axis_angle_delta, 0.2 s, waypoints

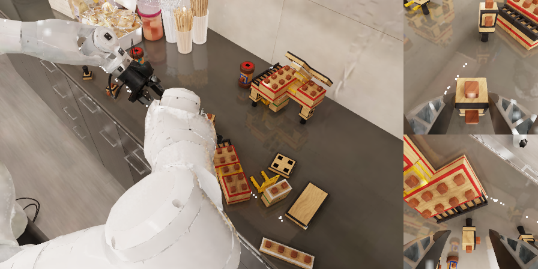R 477 -61 132, 42 26 -87, -53 85 0, 44. L 533 162 63, 37 -60 -71, -85 -52 -1, 31. Camera 133 -458 807, 42 46 -78, 74 -67 0

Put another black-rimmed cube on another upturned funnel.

right position: 0.0 0.0 0.0; gripper: 4.4
left position: -0.1 0.2 0.2; rotation: -0.66 0.30 0.69 0.2; gripper: 0.0
